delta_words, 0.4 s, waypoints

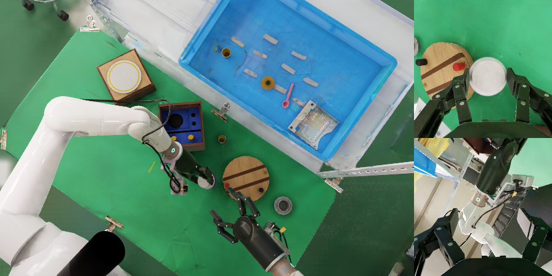R 38 1205 15, -61 34 71, -53 49 -69, 87. L -11 1456 82, 41 85 -34, -88 46 10, 56. Camera 1539, 0 99 16, 100 0 0

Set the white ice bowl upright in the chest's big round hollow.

R left 1 down 1 near 1 open 2 L left 23 up 68 away 5 cw 11 tipright 8 close 16
